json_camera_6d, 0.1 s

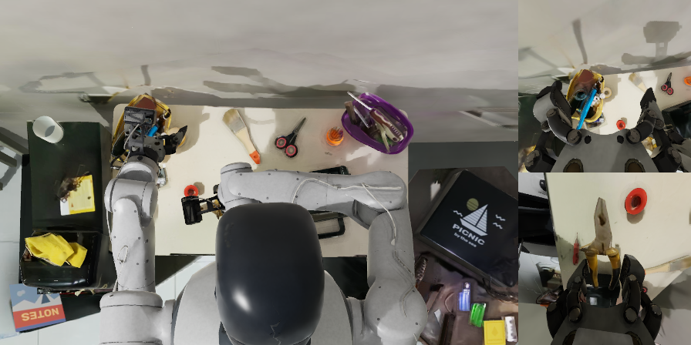R -86 79 1678, -18 19 96, -20 -97 16, 59. L -242 -118 1552, 12 -71 70, 99 12 -5, 121. Camera 1758, 0 -17 -99
{"right": {"position": [-0.086, 0.079, 1.678], "rotation": [-0.963, 0.166, -0.210, -0.201, -0.967, 0.157], "gripper": 0.059}, "left": {"position": [-0.242, -0.118, 1.552], "rotation": [0.054, -0.696, -0.716, 0.991, 0.123, -0.045], "gripper": 0.121}}

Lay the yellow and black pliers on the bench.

{"right": {"position": [-0.089, 0.091, 1.721], "rotation": [-0.963, 0.168, -0.211, -0.204, -0.965, 0.166], "gripper": 0.018}, "left": {"position": [-0.242, -0.118, 1.552], "rotation": [0.054, -0.696, -0.716, 0.991, 0.123, -0.045], "gripper": 0.121}}
